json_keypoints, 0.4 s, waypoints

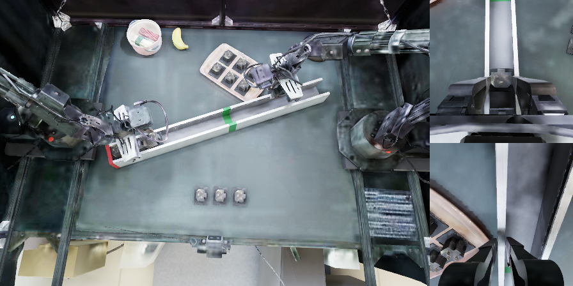R 128 -158 61, -11 28 -95, -93 -36 0, 8. L -33 194 81, 20 -53 -83, -94 -33 -1, 32. Camera -270 -1 813, 30 2 -96, 4 -100 -1
{"right": {"points": [140.7, -191.1, 175.6, 140.6, -152.7, 61.0, 114.5, -162.6, 61.1]}, "left": {"points": [-56.7, 257.5, 179.6, -57.6, 185.4, 80.3, -8.9, 202.6, 80.7]}}

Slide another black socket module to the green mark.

{"right": {"points": [140.7, -191.1, 175.6, 137.0, -154.1, 61.1, 118.3, -161.3, 61.1]}, "left": {"points": [-0.3, 105.1, 180.9, 3.6, 33.5, 82.2, 44.3, 48.7, 82.4]}}
